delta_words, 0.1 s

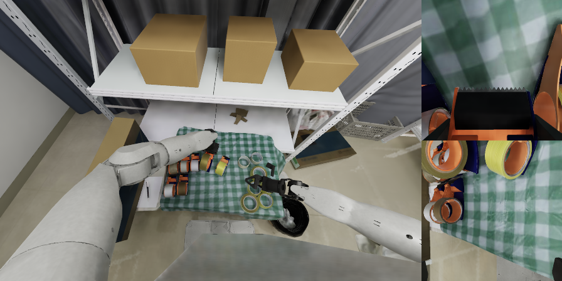R 213 747 191, -66 67 34, 71 70 0, 89. L -7 876 427, 2 100 1, 95 -2 -31, 57. Base. Camera 1007, -1 86 51, 100 1 0

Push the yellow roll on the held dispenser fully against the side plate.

R right 2 down 1 tipaway 0 open 1 L right 1 down 22 away 4 tipaway 1 close 17 B500500500
